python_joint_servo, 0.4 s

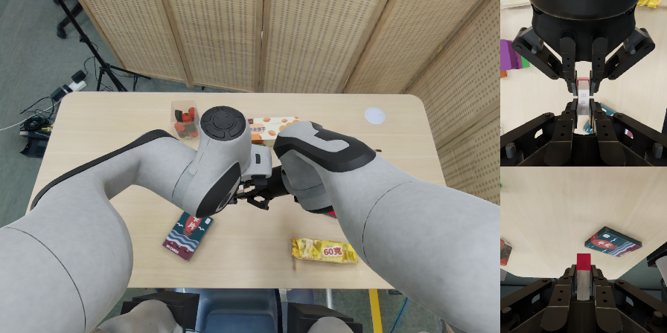R joints 32 2 -13 -148 78 130 -6, 374 27 152, -8 76 -64, -99 -11 0, 17. L joints -16 -12 -12 -150 -4 138 13, 371 51 190, 0 1 -100, -99 -11 0, 13. Camera 161 -7 872, 37 2 -93, 9 -100 1
right.servo_j([0.562, 0.036, -0.222, -2.586, 1.357, 2.266, -0.101])
right.gripper.move(0.017)
left.servo_j([-0.284, -0.216, -0.218, -2.615, -0.063, 2.401, 0.229])
left.gripper.move(0.013)

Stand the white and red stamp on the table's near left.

right.servo_j([0.562, 0.036, -0.220, -2.586, 1.357, 2.266, -0.101])
right.gripper.move(0.000)
left.servo_j([-0.284, -0.216, -0.218, -2.615, -0.063, 2.402, 0.228])
left.gripper.move(0.044)
